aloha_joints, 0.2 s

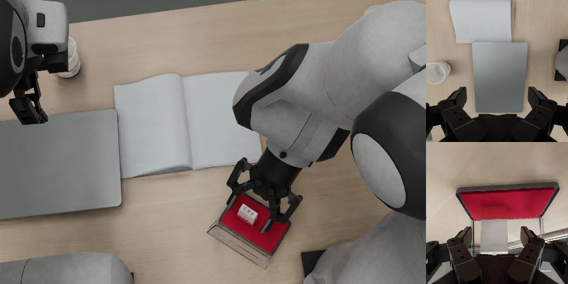R joints 38 1 -17 -169 57 129 -33, 139 -68 50, -53 48 -70, -68 -74 1, 68. L joints 1 -41 0 -154 -1 112 46, 320 254 298, -4 -1 -100, -100 0 4, 85. Camera -61 23 1060, 33 -4 -94, -11 -99 0
[0.016, -0.709, -0.004, -2.695, -0.009, 1.950, 0.804, 1.00, 0.670, 0.021, -0.291, -2.953, 0.990, 2.251, -0.580, 0.80]

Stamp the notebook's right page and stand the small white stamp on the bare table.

[0.016, -0.709, -0.004, -2.695, -0.009, 1.950, 0.804, 1.00, 0.669, 0.016, -0.291, -2.950, 0.991, 2.247, -0.578, 0.80]
